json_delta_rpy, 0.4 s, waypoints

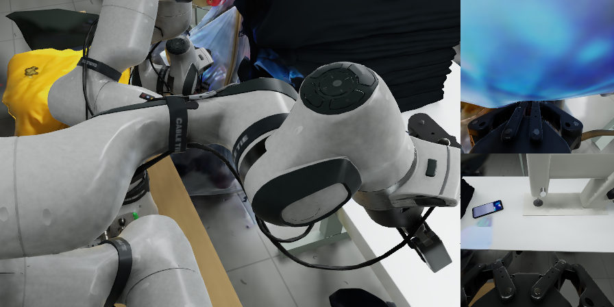R 354 -292 905, 51 0 -86, -1 -100 -1, 89. L 326 761 477, 24 49 -84, 84 -54 -7, 8. Camera -49 -618 1465, 26 70 -67, 94 -35 0

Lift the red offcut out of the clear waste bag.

{"right": {"position": {"x": -2.5, "y": 6.0, "z": 0.7}, "rotation": {"roll": 0.6, "pitch": -0.6, "yaw": 2.9}}, "left": {"position": {"x": -10.6, "y": -11.6, "z": 18.1}, "rotation": {"roll": -0.3, "pitch": 0.3, "yaw": -2.5}, "grip": 0.00}}
